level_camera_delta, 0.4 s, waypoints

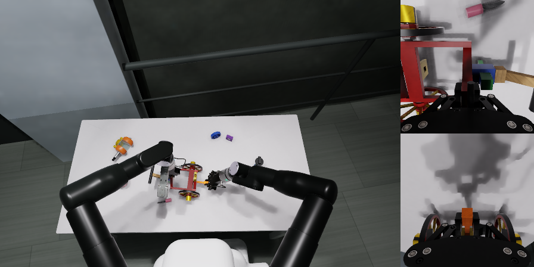R 35 1224 365, -51 86 5, -10 0 -100, 13. L -134 1158 383, 0 100 -1, -99 0 10, 12. Camera 1277, 0 89 46, 100 0 0

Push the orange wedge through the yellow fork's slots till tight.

R491500501500501500487 L500500500500500500488
